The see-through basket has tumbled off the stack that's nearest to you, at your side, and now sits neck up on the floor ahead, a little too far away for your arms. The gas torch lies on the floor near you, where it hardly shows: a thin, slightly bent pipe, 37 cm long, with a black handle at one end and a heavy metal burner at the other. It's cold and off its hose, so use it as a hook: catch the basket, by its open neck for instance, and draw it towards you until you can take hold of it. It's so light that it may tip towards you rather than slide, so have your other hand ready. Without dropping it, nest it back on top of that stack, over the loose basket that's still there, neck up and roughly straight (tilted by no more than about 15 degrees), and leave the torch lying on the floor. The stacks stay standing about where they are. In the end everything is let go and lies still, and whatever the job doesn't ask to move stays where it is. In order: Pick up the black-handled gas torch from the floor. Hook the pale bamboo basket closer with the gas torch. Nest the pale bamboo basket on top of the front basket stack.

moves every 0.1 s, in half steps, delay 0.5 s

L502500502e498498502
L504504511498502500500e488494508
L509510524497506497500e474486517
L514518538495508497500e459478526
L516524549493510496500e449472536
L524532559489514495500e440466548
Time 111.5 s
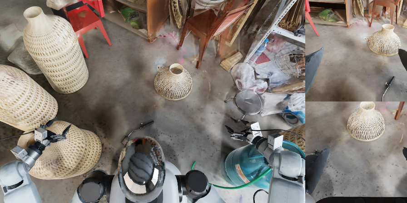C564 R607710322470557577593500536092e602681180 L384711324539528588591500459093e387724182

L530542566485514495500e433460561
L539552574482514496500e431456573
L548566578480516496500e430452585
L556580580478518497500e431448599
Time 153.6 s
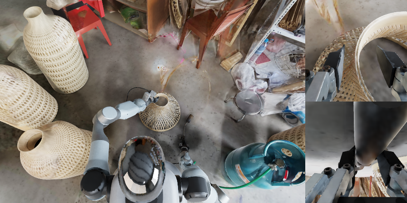C564 R576885338511568573401500515026e592768225 L514830424548564560579499438041e432721329

R504504493
R503504495
R501502496
hold
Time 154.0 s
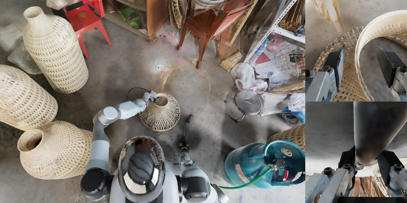C564 R576886337511568573401500515026e591768225 L513830424548564560579499438041e432720329

hold
hold
R500500500498500500526 L500500500500500500460
R500500500498500500526 L500500500500500500460
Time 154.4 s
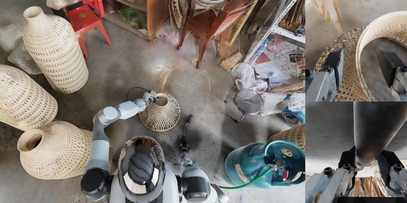C564 R577886337512568572401501515026e591768225 L513830424548564560579499438041e432720329

R498500502500500500522 L500500500500500500469
R498500502500500500509 L500500500500500500488
L502500500500500500490
L502500500500500500490
L502500500500500500490
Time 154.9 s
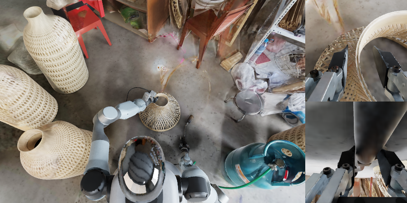C564 R577886336512568572401501515042e591768225 L513830424548564560579499438012e432720329

hold
hold
hold
hold
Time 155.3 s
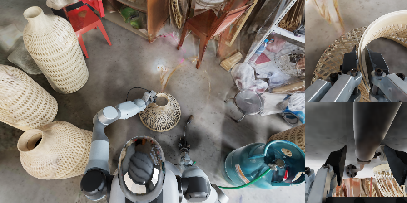C564 R577886336512568572401501516050e592767225 L513830424548564560579499438011e431719329

hold
R502476502502500500500 L500468500
R503452503 L500434500
R505440503504500501500 L491404502
R505438505 L484398500
R503448503504500501500 L469420493
R503454505 L463436490
R502462500 L455444490
R504474501 L471460494
R504472501502500498500 L468460495
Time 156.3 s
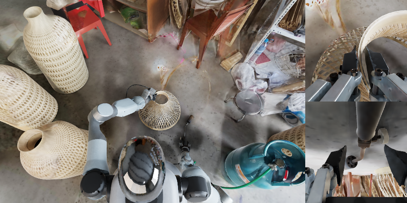C564 R577877337512568573401501515050e596764222 L510815425547564561579500439011e425709330

R506468501 L461454489
R503462503504500501500 L448442495
R503472503 L468456497
R504474501 L471460492
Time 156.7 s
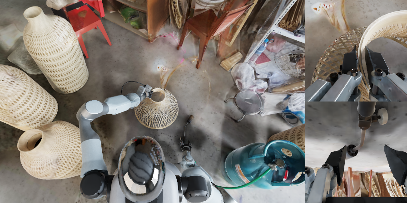C564 R578869337512566574401501515050e600760220 L502804424547564561579499439011e414699329

R506468501 L461456489498500500490
R505460503502502498500 L447442497
R503472503 L468456497
R500474502e518484502 L469460493
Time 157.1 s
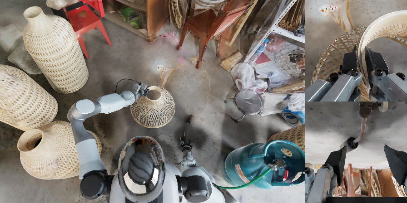C564 R578864337512565575401501515050e602757219 L494795423547564561579499439011e406692326

R504468501e522478501 L461456489
R502460502502498500500 L447440497
R500474500 L467456499
R504474501502500500500 L470460495
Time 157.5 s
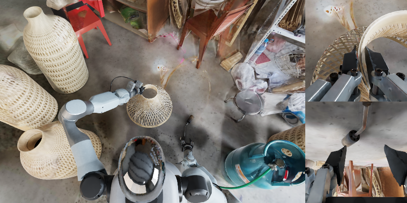C564 R579858338513564575401501516050e604755218 L486788422547564561580499439011e400686322

R504468501 L461456491
R505462503504500499500 L447440497
R503472503 L466456499
R502474498 L468460495
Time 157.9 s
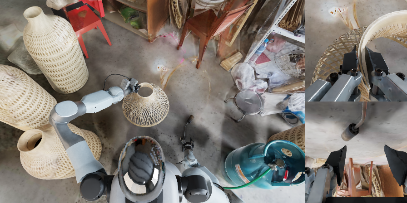C564 R579852338513564576401501515050e608751218 L477778421547564561580499440011e393680317

R504466501 L459456491500500500490
R503460503 L447440497
R503472503 L468454497
R503472503502500500500 L468458495
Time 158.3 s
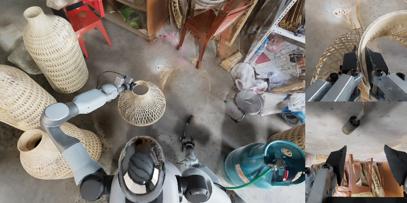C564 R579847338513563577401501516050e610748217 L469771420547564560580499439011e387676312

R504468501 L459456493
R503462503504500501500 L447442499
R502472502 L466456499
R502474500 L466458499
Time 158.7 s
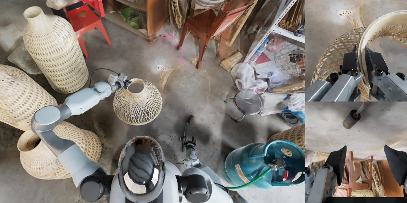C564 R580840339513562577401501515050e612744216 L460761419547564561580499440011e381671305

R504468501 L458452495
R503462503502500498500 L447440499
R502472502 L463454500
R502474502 L464458498
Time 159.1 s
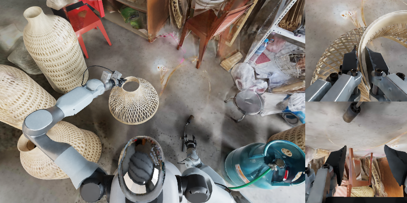C564 R580835339513561578401501515050e615741216 L452753418547564561580499440011e377668299

R503468503 L456454494500498500490
R503460503504500501500 L445440500
R502472502 L463454502
R502474500 L463458500
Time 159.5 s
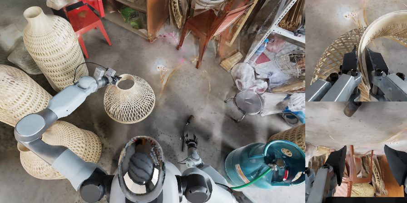C564 R581829339513560579401501516050e617738216 L445745417547564560580499439011e374666294

R504468501 L456454494
R503460503502500498500 L443440498
R502472502 L461454502e500474480
R500474502e514478511 L461456500e504470482
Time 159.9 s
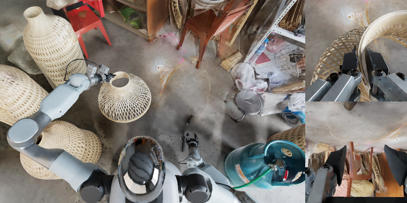C564 R581824339513559579401501516050e619734216 L436737416546565561580499440011e371665288

R502468500e518470512 L456452494
R501460504504500499500 L443440500
R500472502 L461456502
R502474500 L461458500e507474485
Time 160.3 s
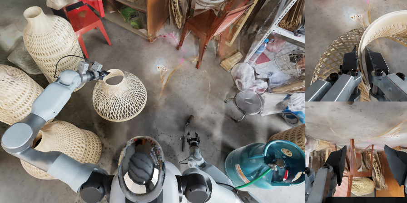C564 R582817340514558580401501516050e621730217 L427727415546564561580499440011e369662283

R503466503 L456452494e510468484
R503458505504498501500 L441438499
R500472502 L457456501
R500476500 L459460499
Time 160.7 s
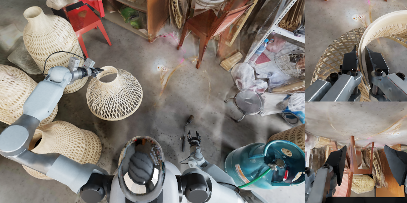C564 R582812340514557581401502516050e623725218 L419719414546564561580499440011e370658280

R500468502 L456454494e515470489
R501460504 L445440498502496500490e519464490
R499470504502500500500 L459452501
R500478502 L467464499
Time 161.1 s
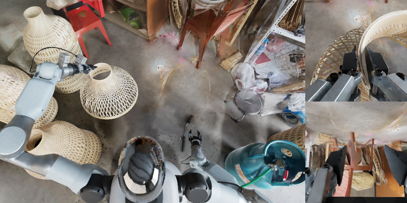C564 R583806340514556582401501516050e626720219 L410710414546564561580499440011e371654277

R500480502502500500500 L472472498
R502480502 L469468499e516478500
R502482500 L476472499e518474500
R500486502 L480478500
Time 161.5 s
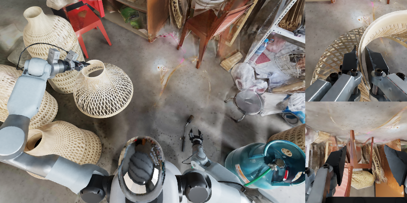C564 R583801340513556582401501515050e627716220 L403703412546565561580499441011e373650276

R498488502 L484482500
R500490500502500500500 L488484499
R500492500 L490488500
R500494502 L490488498e514482501
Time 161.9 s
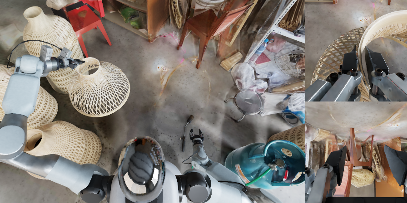C564 R584797340514556582401501516050e628713220 L398697412546565561581499441011e375647276

R500492502 L492488500e518478502
R500494500 L490488500
R498494500 L492490500
R498498502 L496492499
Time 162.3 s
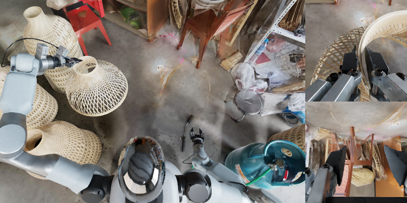C564 R584795340514555582401501516050e628711220 L395695412546565561581499441011e376645276

R498498502 L498494500
L500494500
L500496500
hold
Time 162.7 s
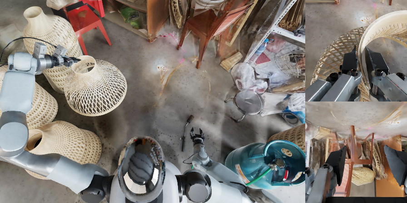C564 R584794341514555583401501516050e628711220 L394694412545565561581499441011e378643277

hold
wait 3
L477488483
L454476467500496500490
L439466462502494500490
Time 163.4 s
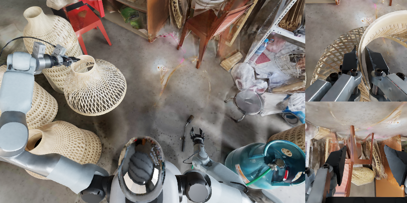C564 R584794341514555583401501516050e628711220 L393693412545564561581499441011e378643276

L461476473
L461478473500496498490e504486480
L452476467e507482477
L437468461500494502490
L455476474
L459476474502496500490
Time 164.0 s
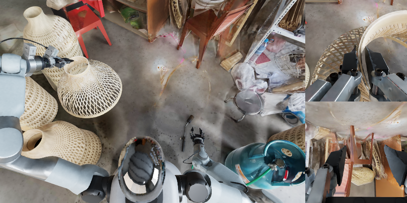C564 R584794341514555583401501516050e628711220 L385688405544564563582500442011e376642271

L452476467500496500490
L439468462500494500490e502490480
L457474474e506488489
L457478472502496500490
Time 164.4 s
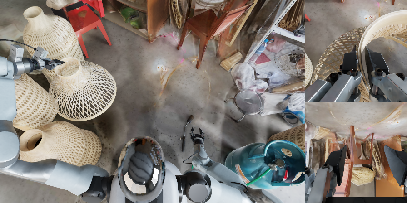C564 R584794341514555583401501516050e628711220 L376683399543564563583499445011e376641267

L453476463500494500490
L442470456500494500490
L459476471
L459482471502494500490
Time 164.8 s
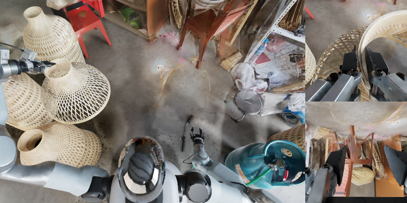C564 R584794341514555583401501516050e628711220 L367679392541564564584499446011e376640263

L456482460500492500490e504490474
L448478450500492498490e504490472
L463484465
L463484463502494500490
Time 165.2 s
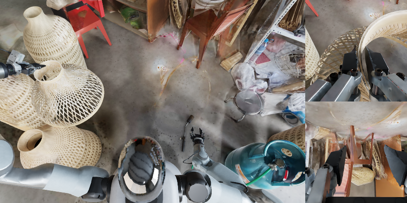C564 R584794341514555583401501516050e628711220 L358674385540564565586499448011e375639259

L459486452500492502490
L451484442500490500490
L470490461500494500490
L470494459500492500490
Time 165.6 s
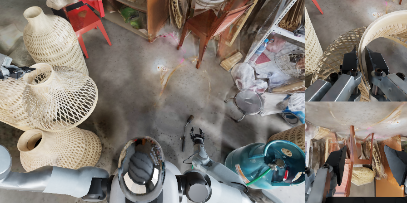C564 R584794341514555583401501516050e628711220 L351671377538564567587499452011e375639256

L467494448500490500490e508490463
L460490438500488498490e511488459
L473496457498492500490
L475498456500492500490
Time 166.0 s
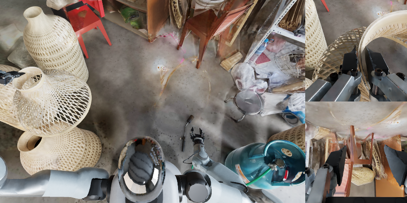C564 R584794341514555583401501516050e628711220 L343668368534564569590500456011e375638249

L471498445500490500490
L463496435500488500490
L477498456500492500490
L479500454500492500490
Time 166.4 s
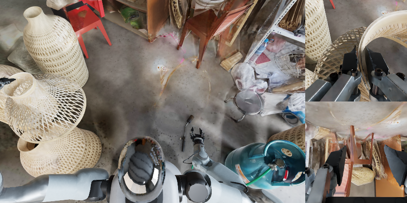C564 R584794341514555583401501516050e628711220 L335667357529564571593499462011e376637241

L476502443498490500490e522486466
L466500433498486500490e525484462
L476500452500490500490
L478504452500490500490
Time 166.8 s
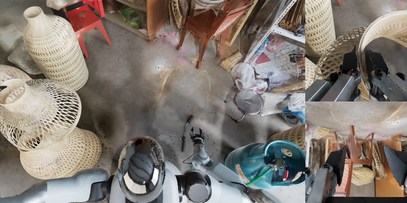C564 R584794341514555583401501516050e628711220 L330666346525564573595500468011e377637233

L474506443500490500490
L468504433500488500490
L477504454500492500490e516490481
L481516457500492500490e519492480
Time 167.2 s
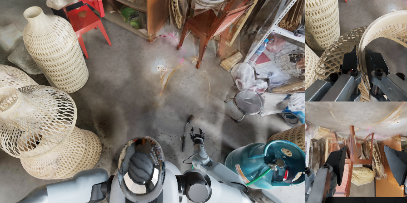C564 R584794341514555583401501516050e628711220 L324666335520564574597499475011e380636226

L476532450498490500490
L472540441498488500490
L482526461500492500490
L490538473
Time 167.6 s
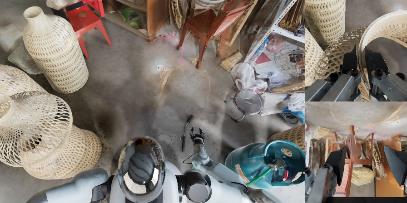C564 R584794341514555583401501516050e628711220 L319667325514563576598500482011e382637218

L491556477500496500490
L488572473498494498490
L494550482
L498550491
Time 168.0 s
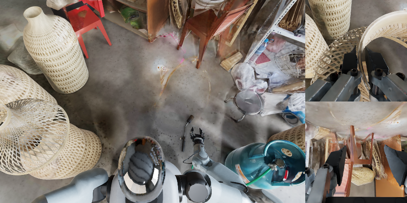C564 R584794341514555583401501516050e628711220 L315673315510564576599499488011e385637213

L498562498
L501578496
L504556499
L502552498
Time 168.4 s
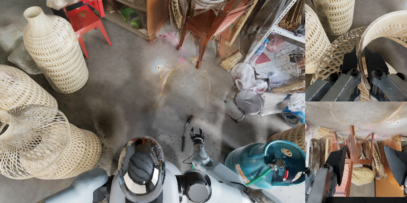C564 R584794341514555583401501516050e628711220 L313684310508564576600499491011e385640208

L500562500
L502576500e495510497
L504554501e498504500
L502544498
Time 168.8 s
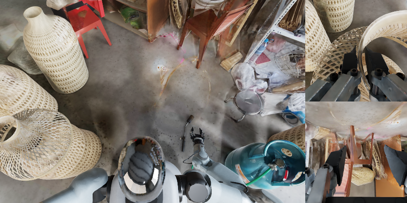C564 R584794341514555583401501516050e628711220 L312696310508564576600499491011e383644205

L500540500
L502540500
L502532500
L500526500
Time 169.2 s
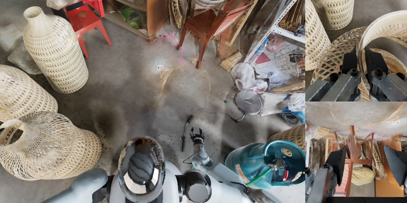C564 R584794341514555583401501516050e628711220 L312707310508564577600499490011e382646204

L500520500
L500516500
L500514500
L500512500
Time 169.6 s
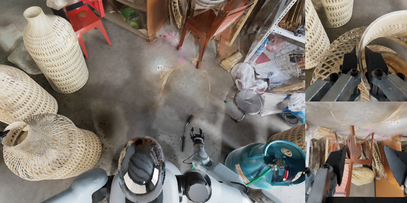C564 R584794341514555583401501516050e628711220 L312715310508564576600499490011e381648204

L500512500
L498512500
L498510500
L500506500
